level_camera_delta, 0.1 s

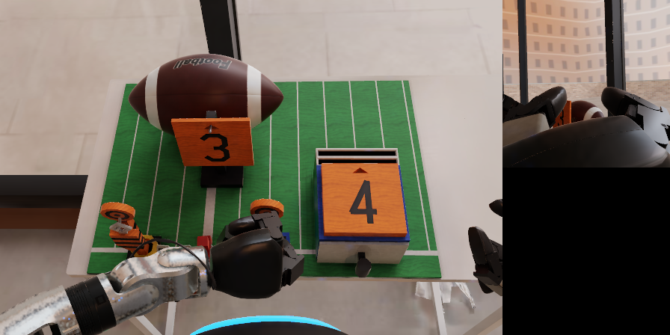R 243 543 250, -66 -40 63, 68 3 73, 36, tips -13 62 129, -14 106 126, -48 44 59. L -16 650 275, 15 64 76, 95 13 -29, 38, tips 11 63 125, 12 111 132, 47 44 55. Camera 757, -5 85 52, 100 5 0

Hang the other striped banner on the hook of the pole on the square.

R500500500500500500505t500500500i500500500m500500500 L500505503501500500462i500500500
